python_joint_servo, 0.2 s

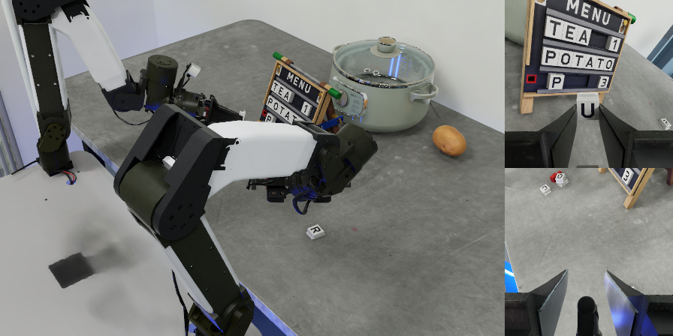R joints 4 70 45 -42 -42 -46, 248 -171 117, 23 69 -69, 87 -46 -17, 37. L joints -26 91 20 57 14 -20, 336 92 100, 74 -62 -26, -49 -77 41, 21. Camera -263 -715 736, 49 62 -61, 78 -62 0
right.servo_j([0.069, 1.220, 0.787, -0.734, -0.732, -0.806])
right.gripper.move(0.037)
left.servo_j([-0.449, 1.597, 0.350, 1.000, 0.236, -0.355])
left.gripper.move(0.021)

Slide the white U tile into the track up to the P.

right.servo_j([0.038, 1.156, 0.828, -0.880, -0.468, -0.596])
left.servo_j([-0.547, 1.659, 0.427, 0.932, -0.195, -0.136])
left.gripper.move(0.009)
